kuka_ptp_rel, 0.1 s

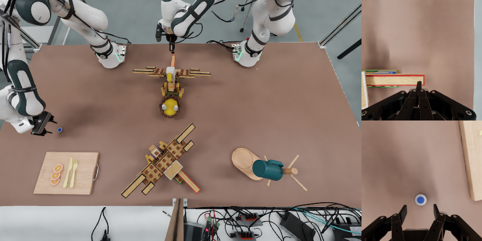R joints -9 31 -18 -113 15 142 -115, 551 -801 61, 0 -1 -100, 98 -20 0, 64. L joints -57 24 -34 -122 22 140 -13, -6 -44 106, 0 0 -100, -100 6 0, 0. Camera 827 28 939, -34 -2 -94, 0 100 -2

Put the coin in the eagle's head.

R: PTP_REL {A1 -0.30, A2 0.69, A3 0.40, A4 0.10, A5 0.17, A6 0.62, A7 -0.10}
R: GRIP(64.0)
L: GRIP(0.1)
